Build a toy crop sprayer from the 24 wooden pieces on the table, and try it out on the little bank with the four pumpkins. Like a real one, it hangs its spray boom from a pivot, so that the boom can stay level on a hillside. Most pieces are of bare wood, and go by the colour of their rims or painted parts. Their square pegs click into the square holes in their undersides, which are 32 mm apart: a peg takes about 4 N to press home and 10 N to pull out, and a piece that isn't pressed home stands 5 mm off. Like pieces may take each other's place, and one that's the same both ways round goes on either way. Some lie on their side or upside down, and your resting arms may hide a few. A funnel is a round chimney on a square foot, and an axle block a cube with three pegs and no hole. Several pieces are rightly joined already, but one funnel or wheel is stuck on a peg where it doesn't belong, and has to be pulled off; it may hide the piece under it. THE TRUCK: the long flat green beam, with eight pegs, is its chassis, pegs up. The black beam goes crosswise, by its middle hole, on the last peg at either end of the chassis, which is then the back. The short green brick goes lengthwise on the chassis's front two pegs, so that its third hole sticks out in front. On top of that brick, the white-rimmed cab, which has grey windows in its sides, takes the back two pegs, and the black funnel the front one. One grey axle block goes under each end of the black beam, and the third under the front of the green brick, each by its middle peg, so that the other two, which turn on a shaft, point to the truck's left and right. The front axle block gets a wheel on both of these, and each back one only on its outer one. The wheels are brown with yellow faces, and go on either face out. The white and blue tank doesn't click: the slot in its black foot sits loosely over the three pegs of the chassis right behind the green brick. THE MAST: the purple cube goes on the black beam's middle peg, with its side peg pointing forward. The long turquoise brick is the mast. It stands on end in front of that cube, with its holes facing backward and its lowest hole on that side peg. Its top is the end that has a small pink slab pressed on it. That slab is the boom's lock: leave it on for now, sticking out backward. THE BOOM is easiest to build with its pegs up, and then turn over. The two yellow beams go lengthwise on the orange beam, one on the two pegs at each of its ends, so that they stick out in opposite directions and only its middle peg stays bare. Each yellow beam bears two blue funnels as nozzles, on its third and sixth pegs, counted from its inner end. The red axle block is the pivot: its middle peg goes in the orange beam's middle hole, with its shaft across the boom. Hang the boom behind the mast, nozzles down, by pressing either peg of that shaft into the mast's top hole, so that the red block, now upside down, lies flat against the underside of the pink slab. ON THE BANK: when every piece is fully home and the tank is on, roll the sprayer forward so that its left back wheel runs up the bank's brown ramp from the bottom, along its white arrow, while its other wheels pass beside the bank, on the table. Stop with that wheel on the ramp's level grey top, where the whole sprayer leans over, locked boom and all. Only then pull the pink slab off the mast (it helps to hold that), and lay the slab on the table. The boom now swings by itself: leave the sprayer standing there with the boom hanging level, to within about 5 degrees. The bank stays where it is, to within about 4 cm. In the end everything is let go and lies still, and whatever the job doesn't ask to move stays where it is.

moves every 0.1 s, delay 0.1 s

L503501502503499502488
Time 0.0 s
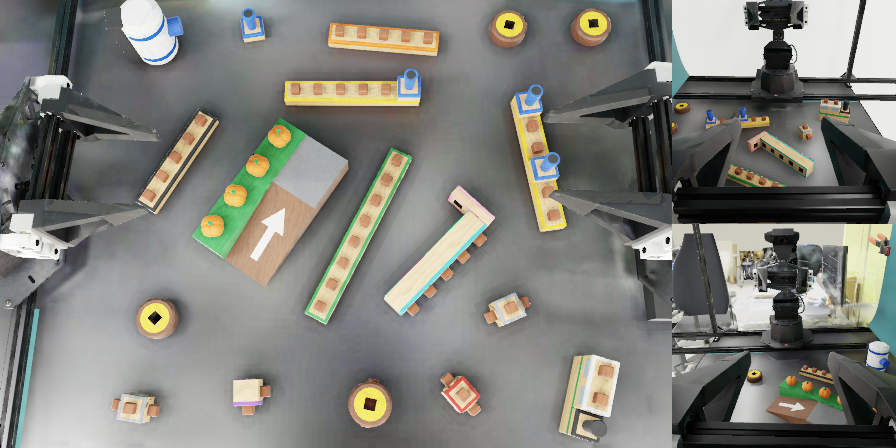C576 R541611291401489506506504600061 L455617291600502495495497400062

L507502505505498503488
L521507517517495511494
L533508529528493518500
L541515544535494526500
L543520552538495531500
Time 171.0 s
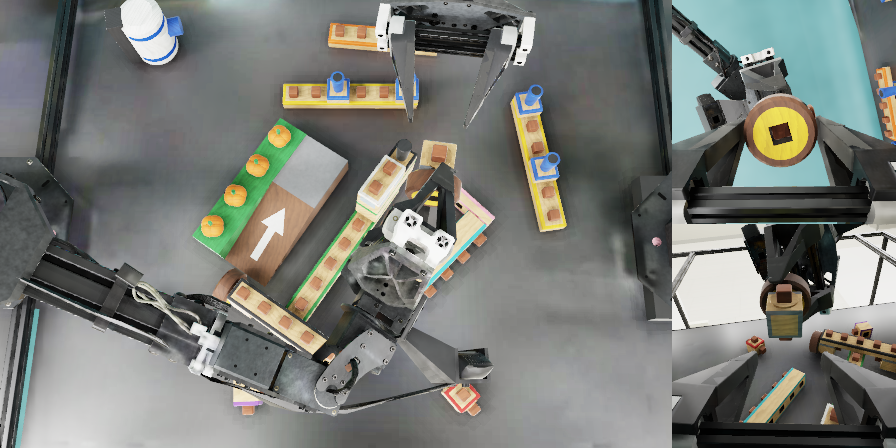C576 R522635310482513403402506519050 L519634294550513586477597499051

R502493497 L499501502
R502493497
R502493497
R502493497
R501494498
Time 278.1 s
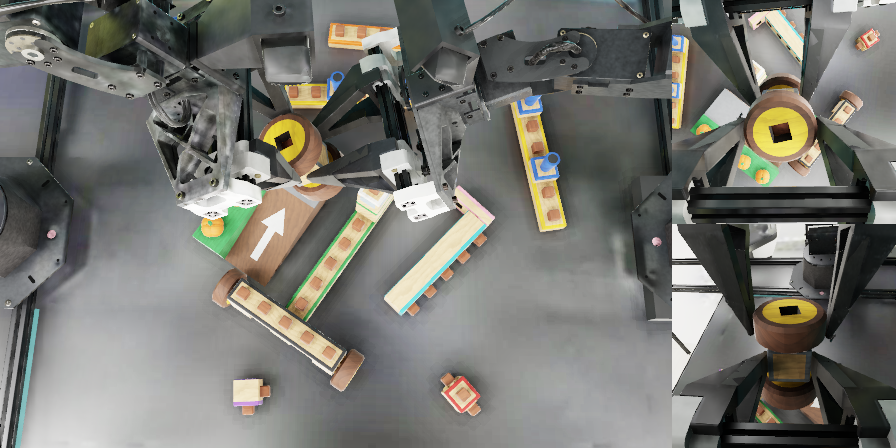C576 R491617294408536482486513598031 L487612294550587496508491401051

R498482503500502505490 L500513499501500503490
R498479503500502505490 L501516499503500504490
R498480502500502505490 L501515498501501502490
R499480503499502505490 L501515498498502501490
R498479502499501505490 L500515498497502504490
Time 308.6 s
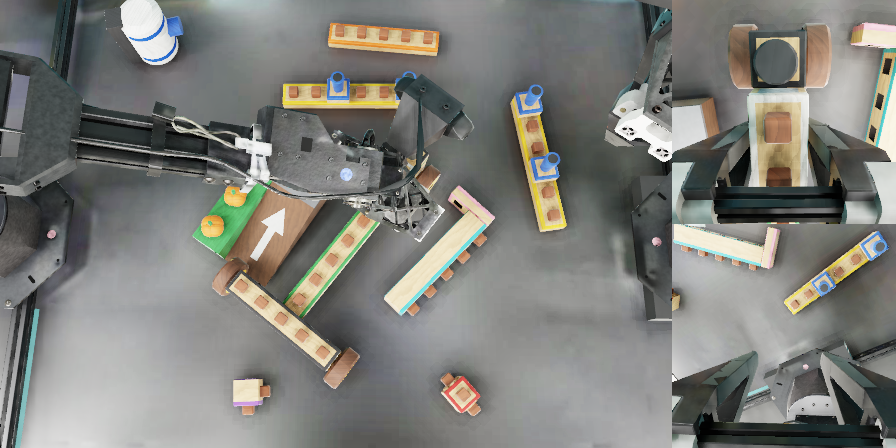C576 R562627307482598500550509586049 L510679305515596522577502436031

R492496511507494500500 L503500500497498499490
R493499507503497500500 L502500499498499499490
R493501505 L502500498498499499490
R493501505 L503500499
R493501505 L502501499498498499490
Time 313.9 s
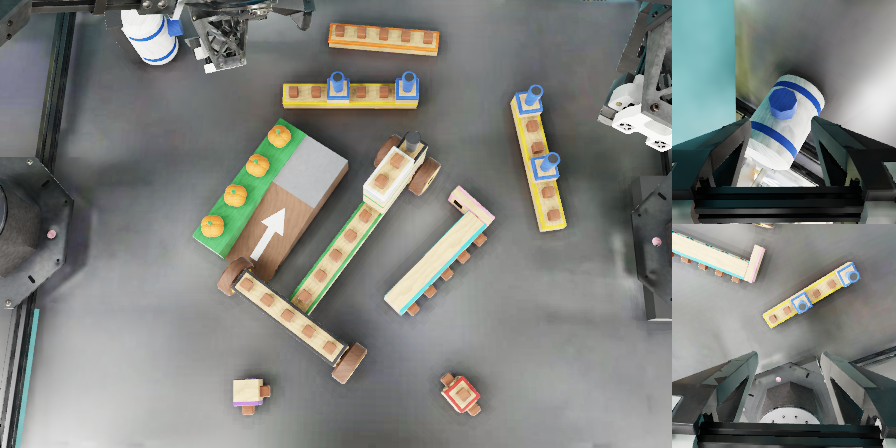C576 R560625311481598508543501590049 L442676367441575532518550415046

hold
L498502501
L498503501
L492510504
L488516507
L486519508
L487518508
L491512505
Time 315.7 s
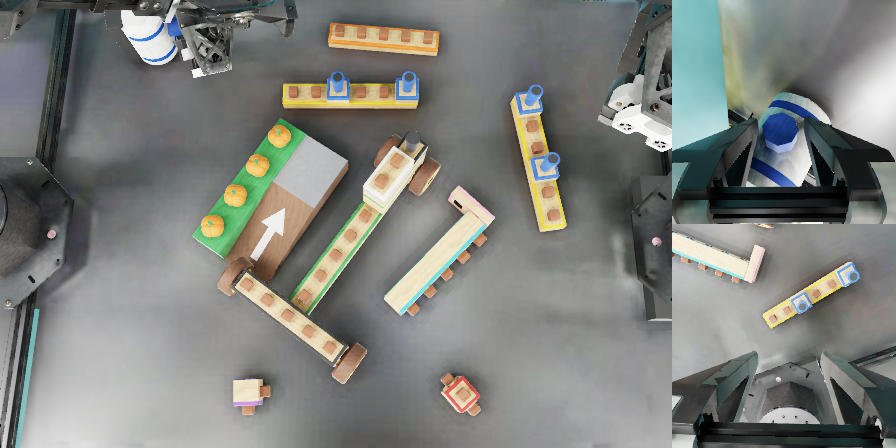C576 R560625311481598508543501590049 L436684370441574531518550415034

hold
L501499501500500499466
L502499501500500499466
L501499501500500499477
L502499501500500499477
L501500500500500500477
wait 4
L500497500
L500494500
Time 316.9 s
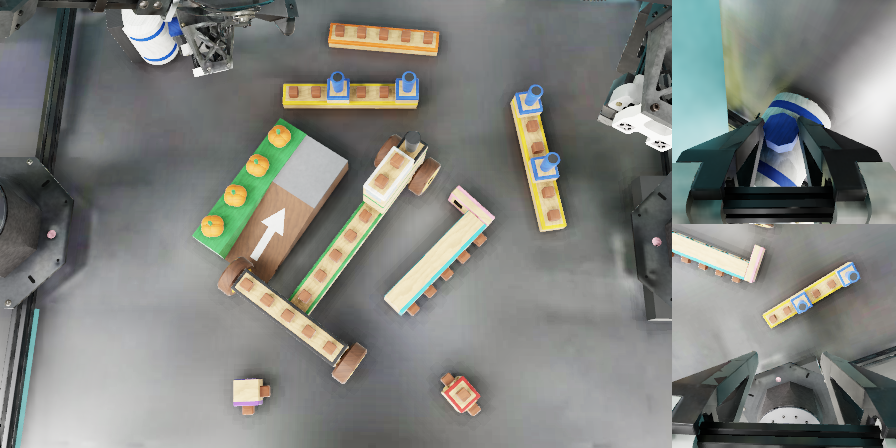C576 R560625311481598508543501590049 L436684370441575531518550415024

L500483499
L500473499
L506459491497503496490
L511452482494506493490
L522447465487512488490
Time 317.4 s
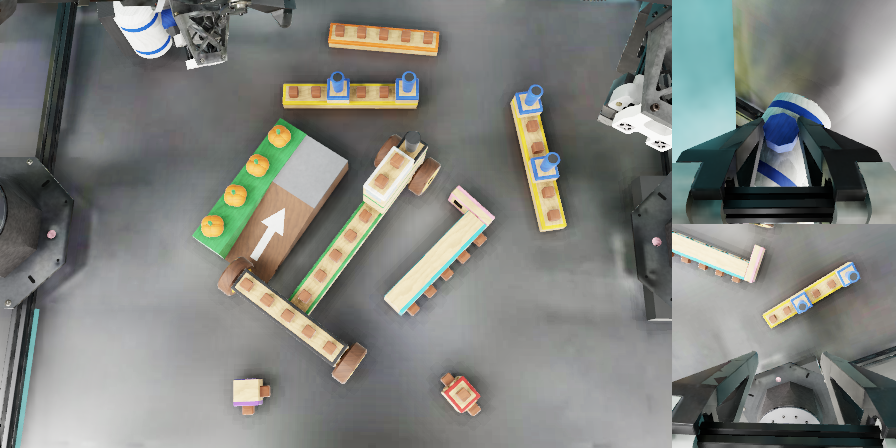C576 R560625311481598508543501590049 L436676368442576529517546413024

L531448451482518485490
L541454441476525484490
L545460436472528484490
L548468433469532484490
L549473431467535484490
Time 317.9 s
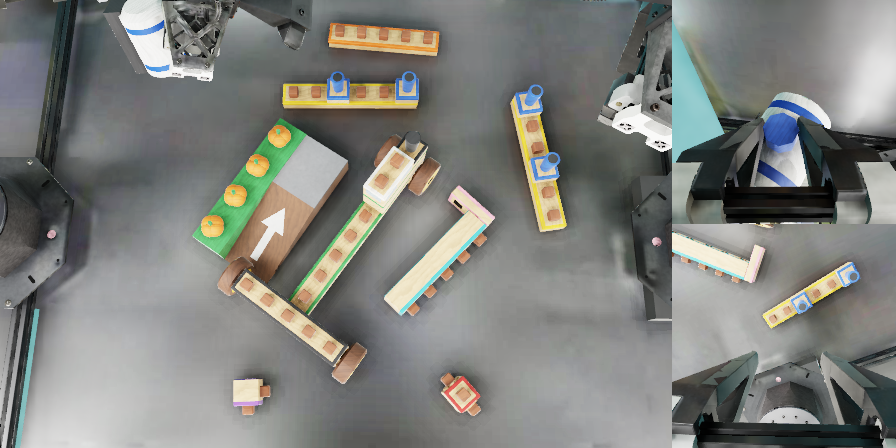C576 R560625311481598508543501590049 L450657347465593514491511401024

L548476429466538484490
L548478426465539483490
L545479426464541482490
L544480425463542481490
L541482428463541479490
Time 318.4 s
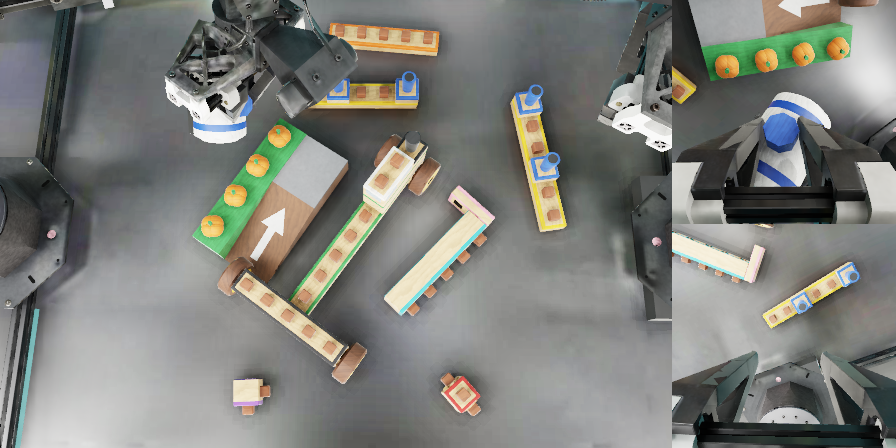C576 R560625311481598508543501590049 L470647318486596476433473431024

L539483430462540478490
L540492438460537477490
L541500446459535476490
L540515460462527478490
L538527472466520481490
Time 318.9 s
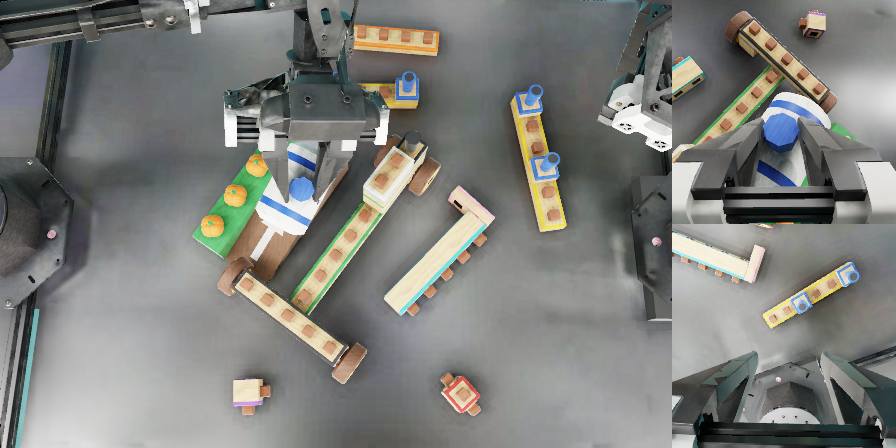C576 R560625311481598508543501590049 L487646293488573432402482498024

L526531483477511488490
L514530491487505494490
L507519495494501497490
L504509495497500498490
L502502496
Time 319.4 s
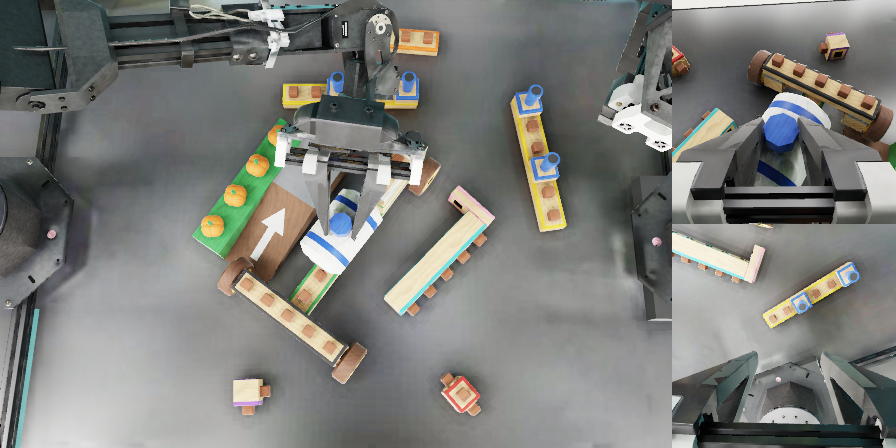C576 R560625311481598508543501590049 L496658288486556419401497515024

L501500495
L500499495
L500498496
L500498495
L499500496
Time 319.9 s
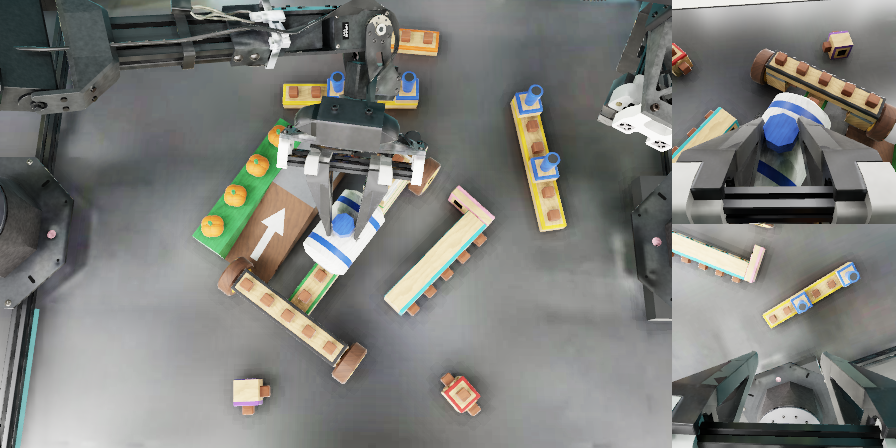C576 R560625311481598508543501590049 L496659288487556418401498514024

L499500497
L500499498
hold
hold
hold
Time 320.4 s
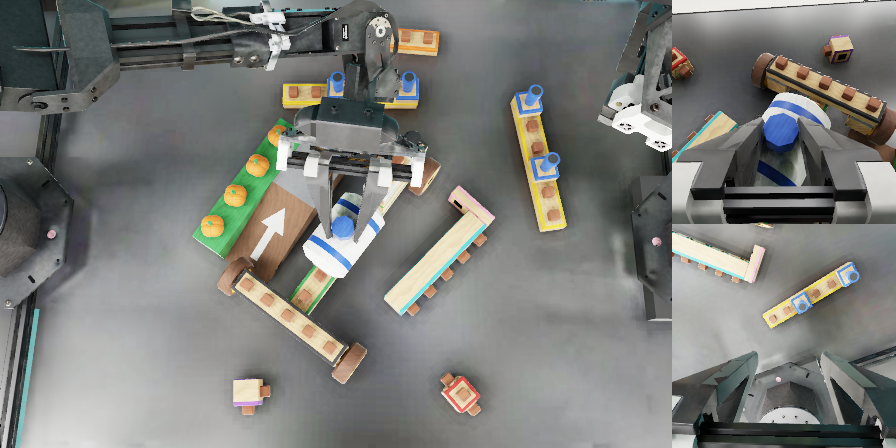C576 R560625311481598508543501590049 L496659287487555417401498514024

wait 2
L501500502
L501501503
L504503507500498499490
L506503511501498498490
L506502512501498498490
L505501512
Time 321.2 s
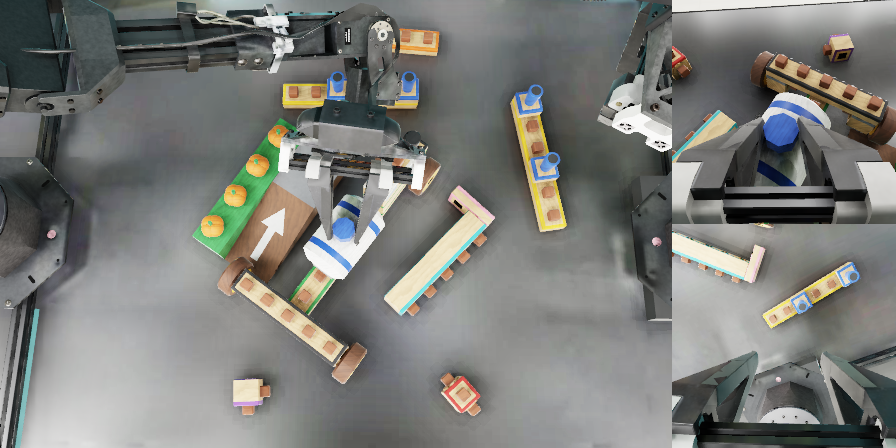C576 R560625311481598508543501590049 L496660287487554417401498515024

L504500509
L503499507
L502499507
L502499507
L502499506
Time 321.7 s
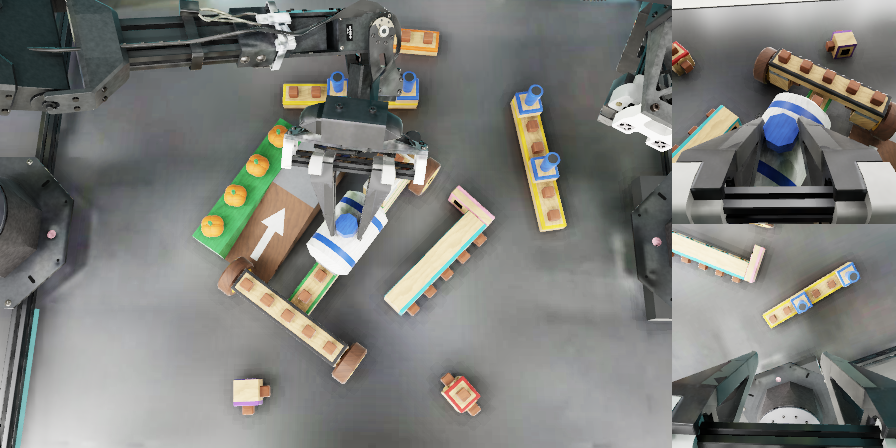C576 R560625311481598508543501590049 L497661289487554417401498514024

L501498505
L501499502
hold
hold
hold
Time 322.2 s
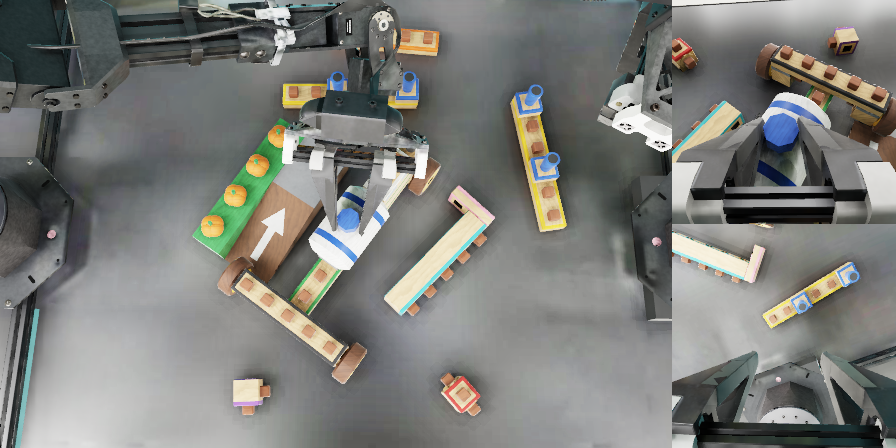C576 R560625311481598508543501590049 L498660290488555417401499513024

hold
L500500501501499499490
L501500502502498499490
L499501502
L499501502
L498500500
L498500499499499500490
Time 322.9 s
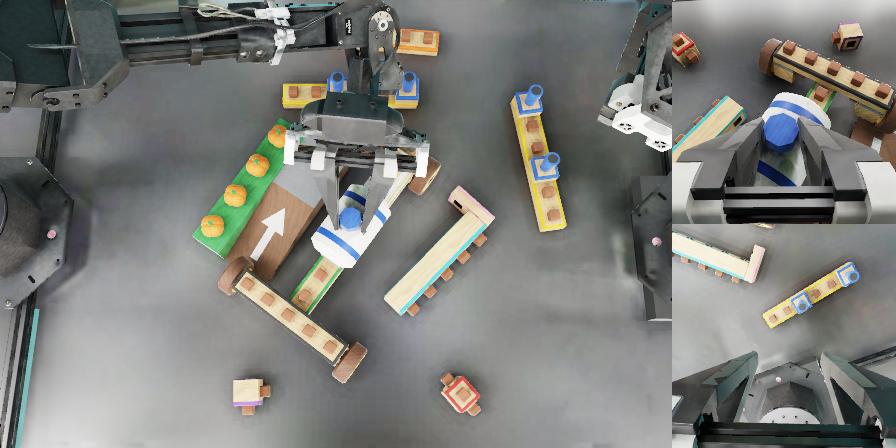C576 R560625311481598508543501590049 L498661290490556418401499512024

L498501500500499501490
L498501502
L499502501
L498502499
L498503499
L498505499
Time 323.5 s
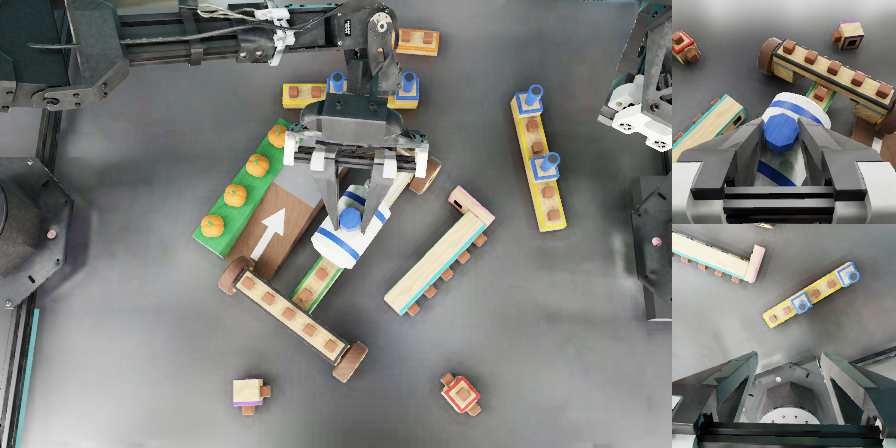C576 R560625311481598508543501590049 L498662290490556418401499511024

L498505499
L498507500
L498506499
L498507499
L498506499
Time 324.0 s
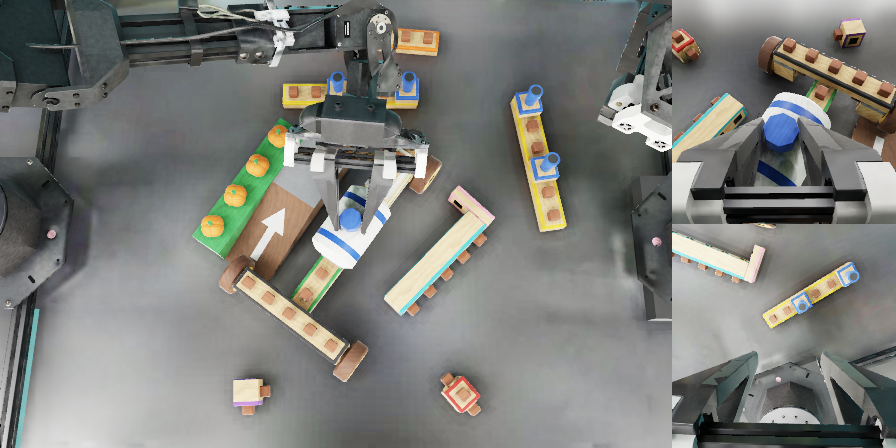C576 R560625311481598508543501590050 L498663291491557418401500511024

L498506499
L498505499
L498505499
L498504499
L499503500
